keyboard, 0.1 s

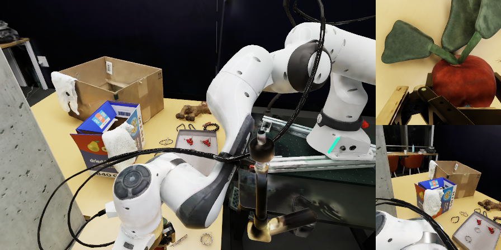R -103 639 280, -1 100 8, 90 -2 44, 75. Camera 683, 0 57 82, 100 0 0

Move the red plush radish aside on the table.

> a1 f2 x40
